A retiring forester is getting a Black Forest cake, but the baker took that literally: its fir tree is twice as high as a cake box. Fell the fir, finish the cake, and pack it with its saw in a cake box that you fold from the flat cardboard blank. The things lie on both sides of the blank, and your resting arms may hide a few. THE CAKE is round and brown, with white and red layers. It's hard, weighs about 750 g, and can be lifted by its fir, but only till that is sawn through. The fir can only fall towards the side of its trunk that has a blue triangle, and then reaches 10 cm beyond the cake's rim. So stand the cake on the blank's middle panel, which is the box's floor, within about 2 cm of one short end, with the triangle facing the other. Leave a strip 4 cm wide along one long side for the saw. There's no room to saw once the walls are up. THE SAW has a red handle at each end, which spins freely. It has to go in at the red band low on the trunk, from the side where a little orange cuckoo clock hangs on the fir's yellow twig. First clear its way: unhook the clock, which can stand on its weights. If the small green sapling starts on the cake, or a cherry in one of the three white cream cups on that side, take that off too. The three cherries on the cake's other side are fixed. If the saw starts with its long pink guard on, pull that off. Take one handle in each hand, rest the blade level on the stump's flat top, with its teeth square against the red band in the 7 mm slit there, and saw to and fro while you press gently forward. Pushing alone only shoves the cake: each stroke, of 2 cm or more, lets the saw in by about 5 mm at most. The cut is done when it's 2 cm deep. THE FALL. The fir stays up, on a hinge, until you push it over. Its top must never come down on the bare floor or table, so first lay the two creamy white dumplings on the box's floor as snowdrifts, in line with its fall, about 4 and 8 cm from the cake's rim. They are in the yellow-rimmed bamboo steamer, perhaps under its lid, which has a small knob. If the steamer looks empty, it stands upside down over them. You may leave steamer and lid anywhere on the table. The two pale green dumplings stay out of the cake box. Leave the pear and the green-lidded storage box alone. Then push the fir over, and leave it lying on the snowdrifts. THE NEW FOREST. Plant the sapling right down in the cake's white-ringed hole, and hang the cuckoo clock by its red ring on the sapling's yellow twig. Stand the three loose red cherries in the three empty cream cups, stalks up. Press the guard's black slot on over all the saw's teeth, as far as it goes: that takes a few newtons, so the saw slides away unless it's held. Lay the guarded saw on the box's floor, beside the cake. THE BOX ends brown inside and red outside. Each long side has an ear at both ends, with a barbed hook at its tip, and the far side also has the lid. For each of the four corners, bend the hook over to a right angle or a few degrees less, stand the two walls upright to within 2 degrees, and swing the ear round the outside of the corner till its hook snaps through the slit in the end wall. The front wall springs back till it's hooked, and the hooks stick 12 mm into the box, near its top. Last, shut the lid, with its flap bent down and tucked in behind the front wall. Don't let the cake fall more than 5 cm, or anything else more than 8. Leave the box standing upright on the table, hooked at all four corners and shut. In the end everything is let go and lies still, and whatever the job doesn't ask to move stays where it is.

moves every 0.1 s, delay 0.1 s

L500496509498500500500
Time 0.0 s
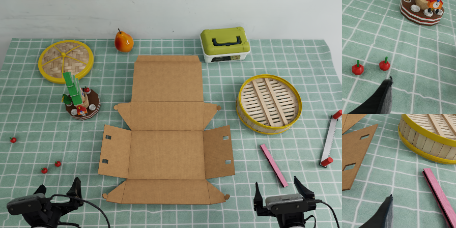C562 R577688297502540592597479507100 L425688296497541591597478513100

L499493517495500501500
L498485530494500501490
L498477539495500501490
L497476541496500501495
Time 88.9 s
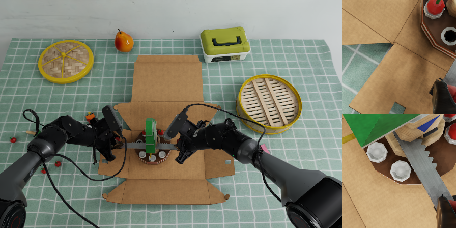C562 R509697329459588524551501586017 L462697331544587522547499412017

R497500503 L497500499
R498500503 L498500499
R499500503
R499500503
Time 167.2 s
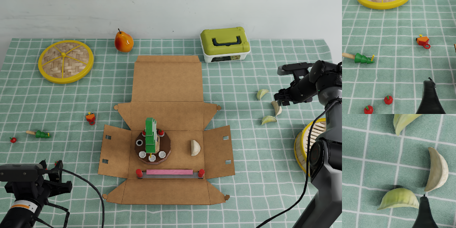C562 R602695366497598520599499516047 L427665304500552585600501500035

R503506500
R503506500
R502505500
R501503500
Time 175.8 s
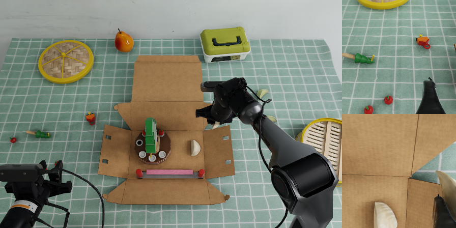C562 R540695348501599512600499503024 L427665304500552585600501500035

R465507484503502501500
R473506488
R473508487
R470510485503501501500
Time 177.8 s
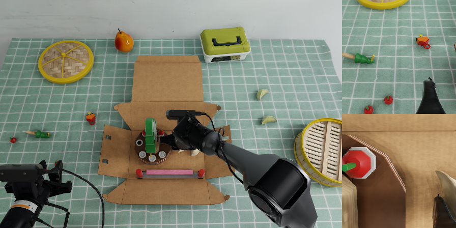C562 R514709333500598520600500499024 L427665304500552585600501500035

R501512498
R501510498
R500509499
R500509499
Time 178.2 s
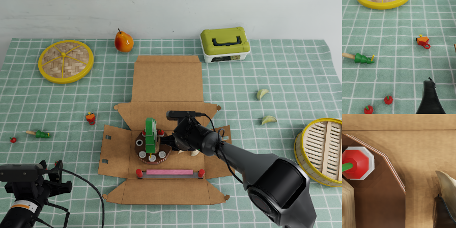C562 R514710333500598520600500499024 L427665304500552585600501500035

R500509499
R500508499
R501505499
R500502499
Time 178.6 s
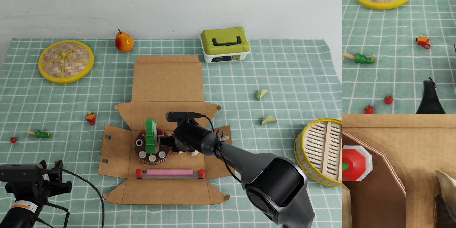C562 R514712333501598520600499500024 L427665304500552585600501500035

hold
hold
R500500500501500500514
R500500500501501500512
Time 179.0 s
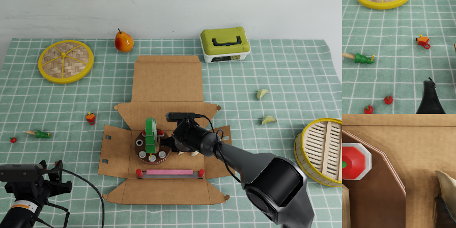C562 R514713333501598520600499500027 L427665304500552585600501500035

R500500500500501500506
hold
hold
hold
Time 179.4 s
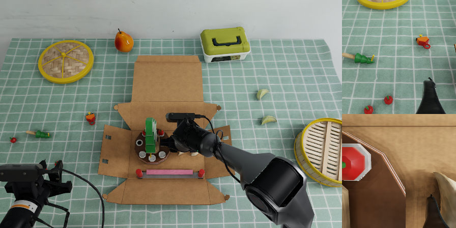C562 R514713333501598520600499499035 L427665304500552585600501500035

R500493500
R500487500
R500477499
R501468499
R500468499
R500473498
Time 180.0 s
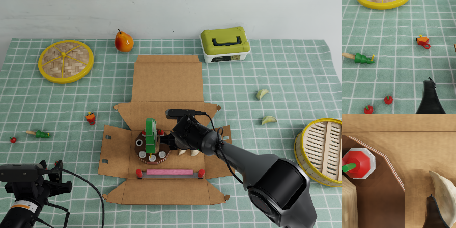C562 R514707334501598520600499499035 L427665304500552585600501500035

R500483498
R500490498
R499493498
R499494498
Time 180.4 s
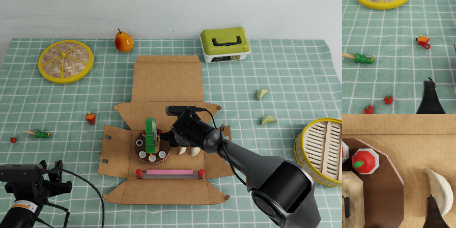C562 R514703334502598520600499498035 L427665304500552585600501500035

R499494498
R499494499
R499495499
R499497499
hold
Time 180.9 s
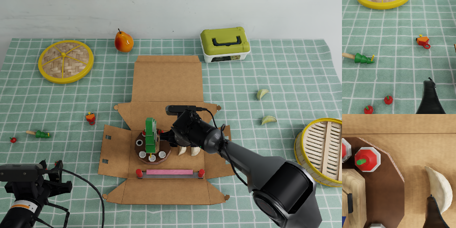C562 R514702333501598520600499499035 L427665304500552585600501500035

hold
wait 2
R506493501503495503500 L509501506499505500500
R511487501505490505500 L518502511497510500500
R515483501507485507500 L529501518496515500492
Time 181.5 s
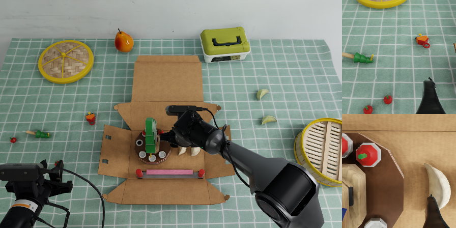C562 R514700332499598521600500502035 L428666305501553585600501498035

R516483503509484507500 L536499523496518500492
R513488503508487506500 L531498520498515500500
R511488503508488506500 L532499519498515500493
R512487502508487506500 L535499520497516501493
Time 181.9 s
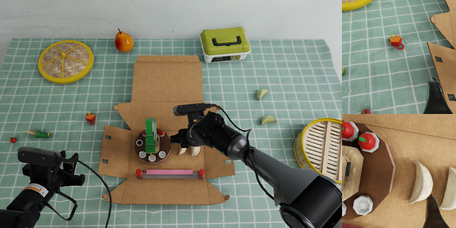C562 R519694332488595527598507519035 L438667311516558580598501480026

R511487502508488506500 L534499520497515501500
R511487501508488506500 L535499520498515501493
R512487501509488506500 L537500521497515501493
R512487501509488506500 L539500521497515501500
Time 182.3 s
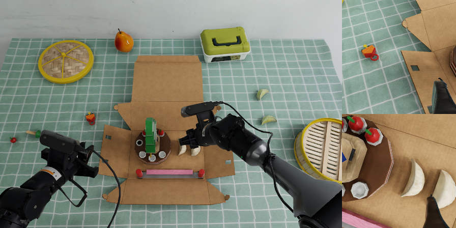C562 R523689332477592532594511534035 L449668317528562573593501463017

R512486501510488505500 L540500520497515501494
R512486501510489505500 L541500520498515501494
R512486501510489505500 L541500520498515502500
R508490502507493503500 L529499514499510501500
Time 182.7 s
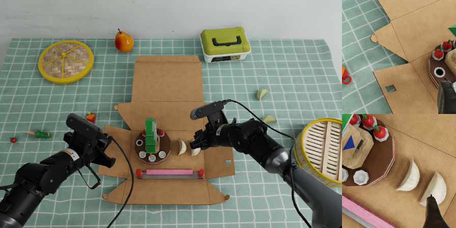C562 R527684331467587536587513548035 L462669324538567564585501448009

R509490502508493503500 L529500514498510501500
R511489501509492504500 L534500516498512501500
R512488501510491504500 L537501517497514501500
R514485500512489505500 L534502512497513501491
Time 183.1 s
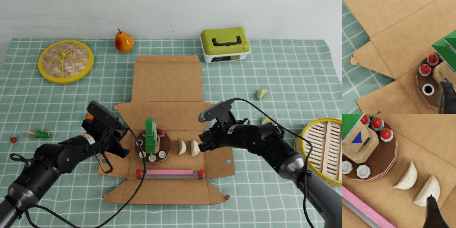C562 R530680330459582539581512558035 L472669330544568558578502438009

R515483499513487505500 L529503508497511501491
R512488499510490504500 L520502503497507501500
R510490497509491503500 L511502499498504500500
R510492496508492503500 L506501497498502500500
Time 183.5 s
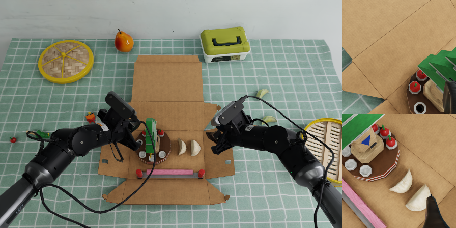C562 R534674330449574544572508569035 L480670334549570552572502430000

R510492496508492503500 L504501496
R508494496506493503500 L504501496
R506496497505494503500 L503501496
R506497497504495503500 L502501497
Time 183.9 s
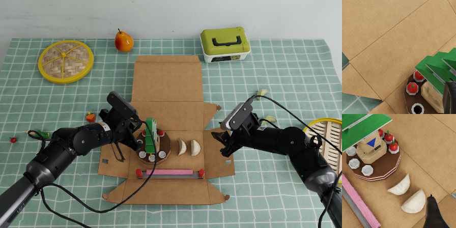C562 R536670329443568546565503576035 L481670334550570551571501430000

R506497497504495503500 L501501498
R506497496504495503500
R505497497503496502500
R504500498501498501500
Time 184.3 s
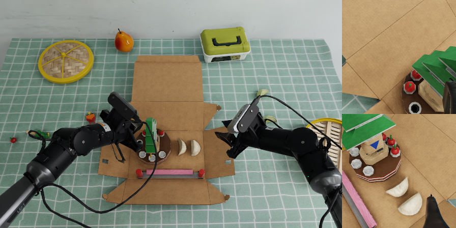C562 R538668329438563546560500580035 L481670333550571550571500429000

R502502498
R502503499
R502503500
R501503500
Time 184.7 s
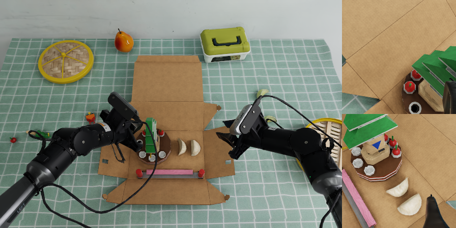C562 R539667328437563546558499581035 L481670333550571550571500429000

R501503499
R501503499
R501502500
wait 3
L507499500
L514498501
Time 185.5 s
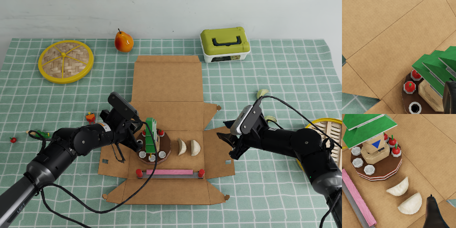C562 R539668328437563546559500581035 L481670333550571550570500429000

L521497501
L524496503
L526495504
L525495505
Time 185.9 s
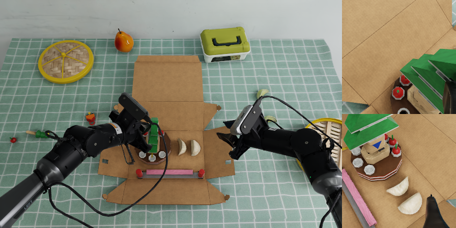C562 R539668328437563546559500581035 L488670332549573548570500428000

L517495505
L515496505502499498500
L515496505502500498500
L515496504502500498500
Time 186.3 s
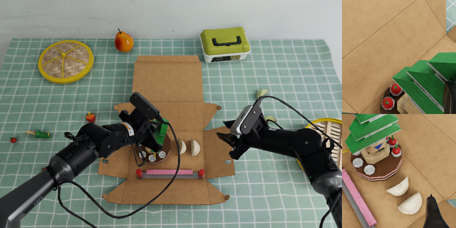C562 R539668328437563546559500581035 L494670332549573548570500429000

L513496504502499498500
L511496504502499498500
L510496505503499499500
L510496505503500499500
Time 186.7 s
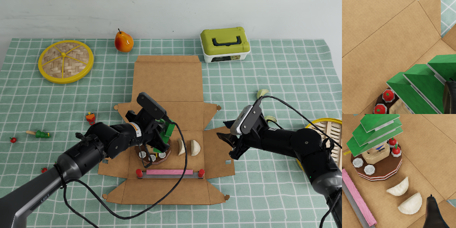C562 R539668328437563546559500581035 L498671332549573548570500429000

L510496504503500498500
L508496504502500498500
L506496504
L504495504
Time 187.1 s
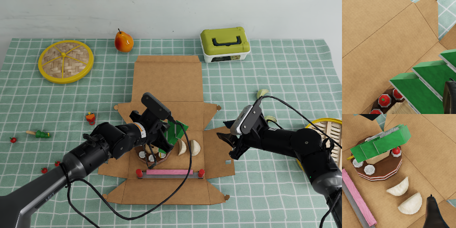C562 R539668328437563546559500581035 L501671333549573548570500428000

L502496503
L501496503
L502496503
L501496503
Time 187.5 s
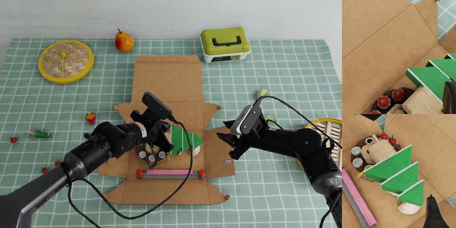C562 R539668328437563546559500581035 L501671333550572548570500428000

L501496503
L501497502
L500498501
hold
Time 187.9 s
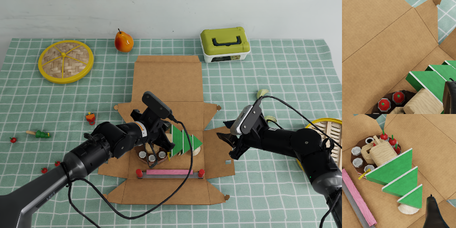C562 R539668328437563546559500581035 L501670333550571549570500429000

hold
hold
L490503501500501504514
L480507502499502509506
L467512501497505514500
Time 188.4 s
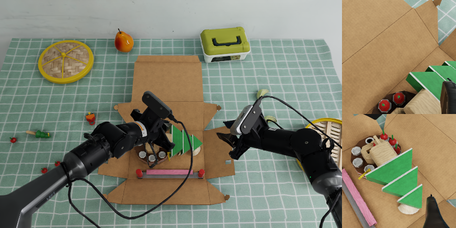C562 R539668328437563546559500581035 L501670334550572549570501428006

L458515500495506518500
L463512499496506515505
L464511498495507514507
L461512498495508515505
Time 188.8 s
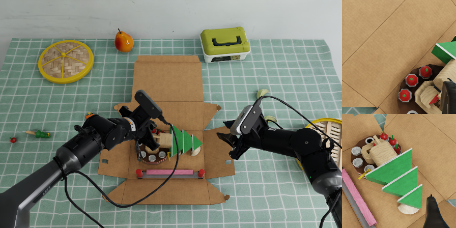C562 R539668328437563546559500581035 L489675335539581544564511424005

L464511498495507514500
L463512497494507515500
L460513497494507516500
L462514498494507515500
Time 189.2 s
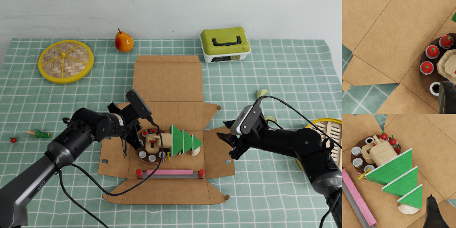C562 R539668328437563546559500581035 L478678336530587539556517419008

L460516498493508516507
L458517498493508516507
L462516498493507515500
L460516498493508516500
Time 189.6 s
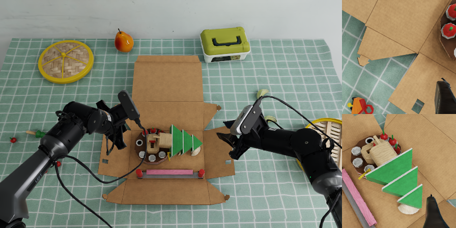C562 R539668328437563546559500581035 L465681337518593533545522414014

L458516498492508516500
L461515497492507515500
L460515497492508516507
L457516497492508516507
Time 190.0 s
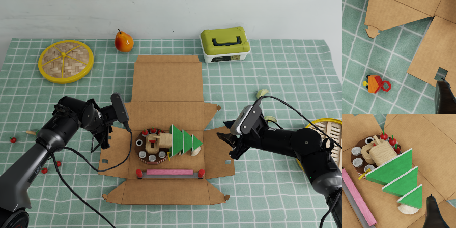C562 R539668328437563546559500581035 L453685338505596527534524409015

L461514497492507515500
L459514497492507515500
L457515497491507516500
L461513497492507514500
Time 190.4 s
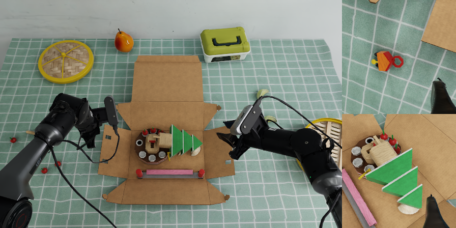C562 R539668328437563546559500581035 L441689340492597523522524405020

L463512497492507514506
L464512497492506513506
L459513497491507515506
L455514497490507517500
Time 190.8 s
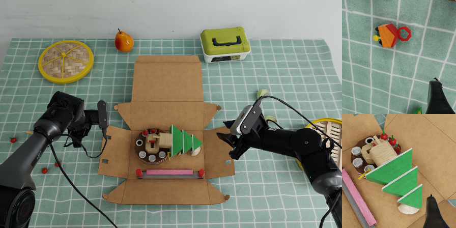C562 R539668328437563546559500581035 L430693341480596519510522403026

L461512496491506514500
L460512496491506514500
L458512497491507515500
L461512497491506514500
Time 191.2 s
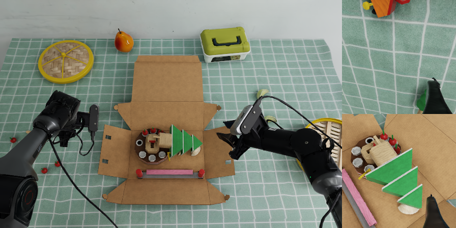C562 R539668328437563546559500581035 L418696342466593515500516401029

L463512496491506513508
L467511496492506512508
L471510497493505511500
L475509496494504509500
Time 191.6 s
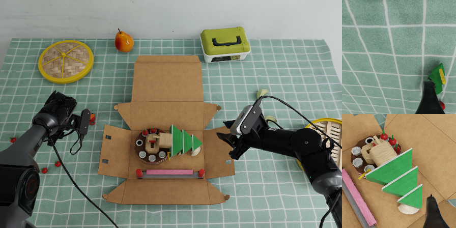C562 R539668328437563546559500581035 L407699343455588512491509401036

L479508495494503507500
L482507494494502506500
L485507494495502505500
L486507494495502505500
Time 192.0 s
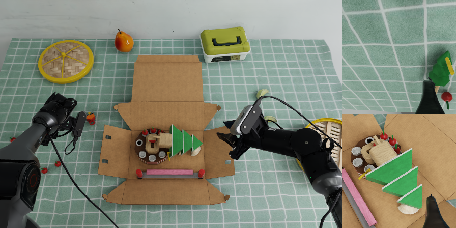C562 R539668328437563546559500581035 L401700344449585512486505401036

L487507494495502504500
L487507493495501504500
L488506493495501504500
L491505492496500503500
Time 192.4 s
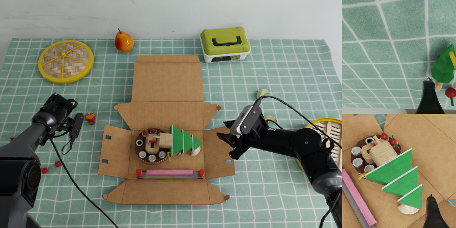C562 R539668328437563546559500581035 L398701345446583512483503401036

L493505492496500502500
L495505492496499501500
L495504492497499501500
L496504492497499501500
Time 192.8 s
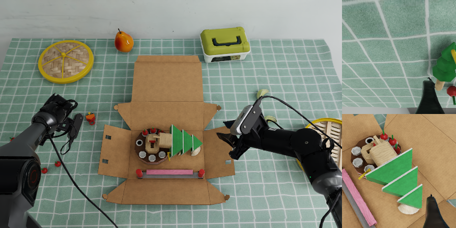C562 R539668328437563546559500581035 L398702345445583512482503402036

L496504493497499501500
L497503494497500501500
L497502495
L498501496
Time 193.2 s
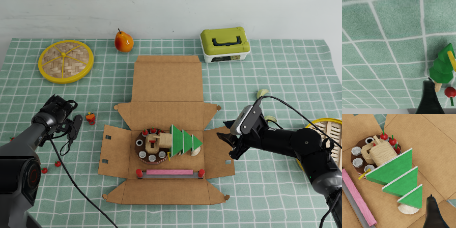C562 R539668328437563546559500581035 L397702344445583511482501402036

L499500497
hold
hold
hold
hold
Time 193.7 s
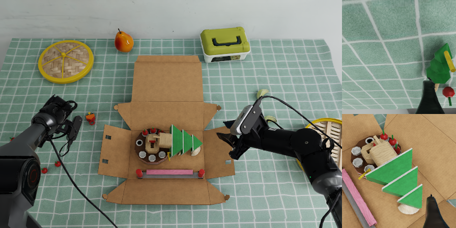C562 R539668328437563546559500581035 L397703343445583510483500402036

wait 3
L496506501
L493511502500499500500
L490516503
L490518505
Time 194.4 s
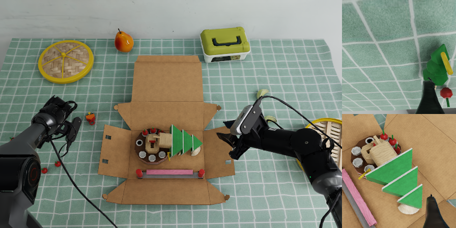C562 R539668328437563546559500581035 L395704343444582508483498401036

L491516505503499499500
L493513505503499499500
L494510505503499499500
L495509505
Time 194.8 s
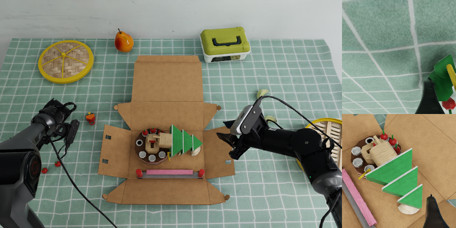C562 R539668328437563546559500581035 L392709343444582507484498401036

L496509505
L496509505
L496509505
L498507505
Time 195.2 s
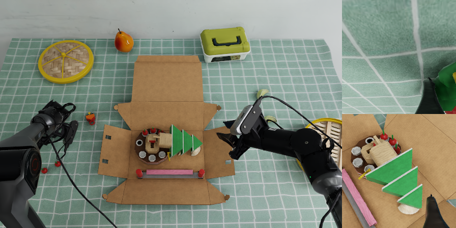C562 R539668328437563546559500581035 L390712343444582507484498401036

L499504504
L501502504
L501502504
L501502504
L501502503
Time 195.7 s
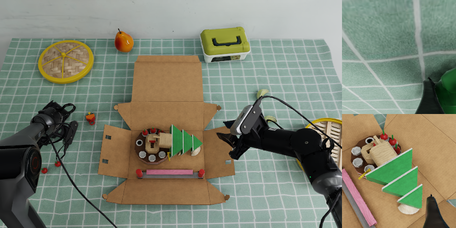C562 R539668328437563546559500581035 L390713343444582508484498401036

L501501503
hold
hold
L500501501500500499494
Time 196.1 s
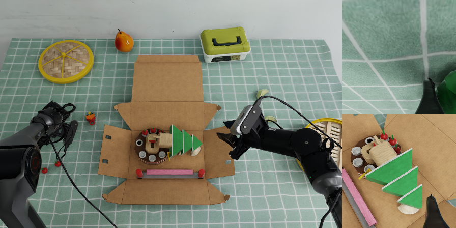C562 R539668328437563546559500581035 L390713344444582508485500401036

L500501500500500500494
L500500499500499500488
L500500499500499500488
L500501499499499500488
